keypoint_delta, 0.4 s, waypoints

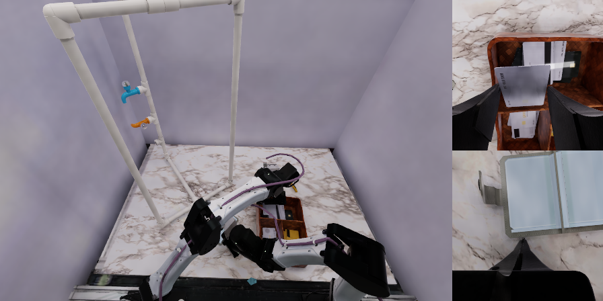R 7 810 285, -61 60 52, 64 -1 77, 0. L 187 716 416, 15 87 47, 99 -14 -6, 53. Camera 834, 1 71 71, 100 -1 0

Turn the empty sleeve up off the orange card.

R482498507487475509486475509 L531537500500494507510495508
